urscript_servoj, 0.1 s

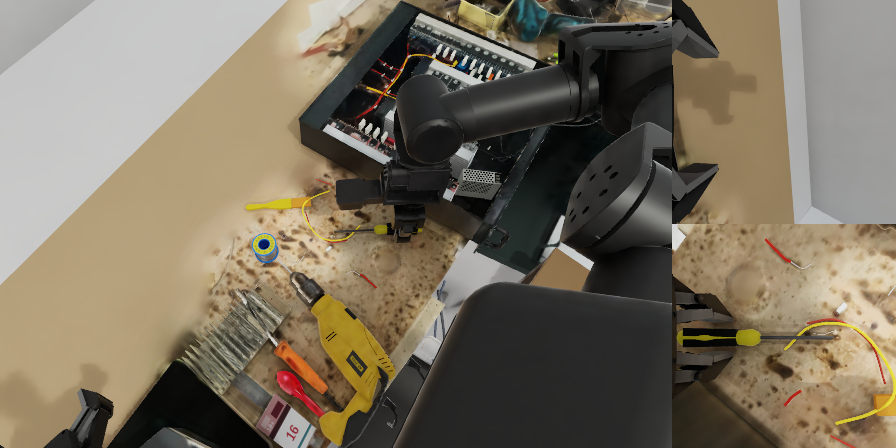R joints -12 -71 35 -119 -77 76 -17, 248 -348 14, 0 0 -100, 58 -81 0, 35. L joints -1 13 5 -141 28 82 10, 464 220 199, 81 -13 -57, -14 -99 2, 107. Camera 152 30 819, 23 -36 -91, -84 -55 0
servoj([-0.2101, -1.2394, 0.6180, -2.0725, -1.3464, 1.3229, -0.2919]) # right
rq_move(171) # right
servoj([-0.0168, 0.2285, 0.0924, -2.4655, 0.4898, 1.4303, 0.1679]) # left
rq_move(0) # left

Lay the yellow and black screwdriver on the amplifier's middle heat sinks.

servoj([-0.2118, -1.2376, 0.6179, -2.0713, -1.3460, 1.3268, -0.2917]) # right
rq_move(255) # right
